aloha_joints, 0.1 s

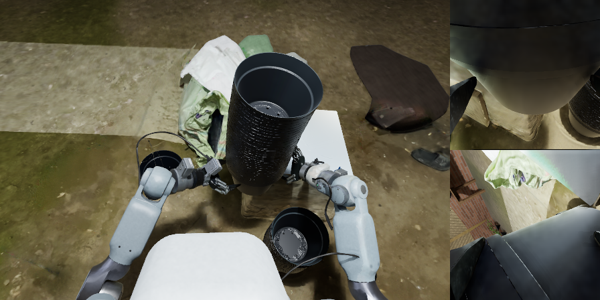R joints -54 52 38 103 158 -13 60, 575 -252 487, 70 55 -47, -57 4 -82, 101. L joints 39 -72 -7 -104 -5 44 53, 512 -84 488, 35 -84 -41, -93 -38 -1, 101. Camera 0 1 1349, 58 -5 -81, -3 -100 4
[0.678, -1.254, -0.128, -1.815, -0.088, 0.766, 0.917, 1.00, -0.943, 0.914, 0.663, 1.806, 2.757, -0.221, 1.045, 1.00]

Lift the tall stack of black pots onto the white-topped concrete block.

[0.569, -1.303, -0.064, -1.720, -0.122, 0.735, 0.913, 1.00, -0.877, 0.979, 0.716, 1.754, 2.747, -0.283, 1.116, 1.00]
